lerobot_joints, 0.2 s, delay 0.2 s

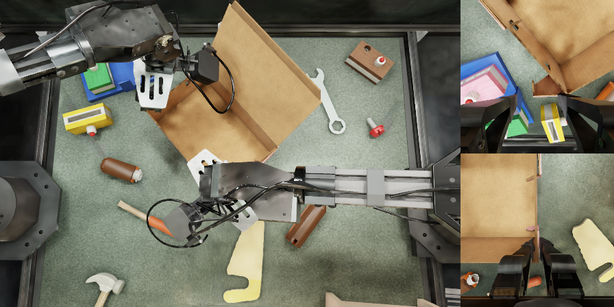R joints -4 29 -10 -2 71 -41, 38 11 71, 1 0 -100, -76 -65 -1, 5. L joints 33 18 2 9 82 31, 242 171 106, -2 24 -97, -100 -3 1, 46. Camera -1 2 712, 18 1 -98, 1 -100 0
{"right_j1.pos": -4.2, "right_j2.pos": 29.3, "right_j3.pos": -9.5, "right_j4.pos": -2.3, "right_j5.pos": 70.6, "right_j6.pos": -41.3, "right_grip.pos": 9, "left_j1.pos": 32.9, "left_j2.pos": 18.1, "left_j3.pos": 2.2, "left_j4.pos": 8.5, "left_j5.pos": 82.2, "left_j6.pos": 31.0, "left_grip.pos": 79}

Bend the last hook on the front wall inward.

{"right_j1.pos": -4.2, "right_j2.pos": 29.3, "right_j3.pos": -9.5, "right_j4.pos": -2.4, "right_j5.pos": 70.6, "right_j6.pos": -41.2, "right_grip.pos": 1, "left_j1.pos": 35.0, "left_j2.pos": 15.1, "left_j3.pos": 4.6, "left_j4.pos": 6.7, "left_j5.pos": 80.0, "left_j6.pos": 13.8, "left_grip.pos": 79}
